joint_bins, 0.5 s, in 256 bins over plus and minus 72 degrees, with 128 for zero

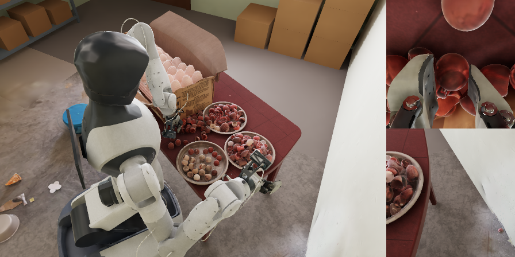R joints -80 -58 120 -130 -35 -7 77, 458 -344 288, 93 25 -27, 26 -97 -3, 126. L joints 145 53 -117 -136 50 -19 -37, 284 207 28, 21 0 -98, -76 62 -17, 25. Camera 3 -717 1123, 25 61 -75, 93 -38 0

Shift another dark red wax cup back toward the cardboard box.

128 128 128 128 128 128 128 255 129 128 128 128 128 128 128 80
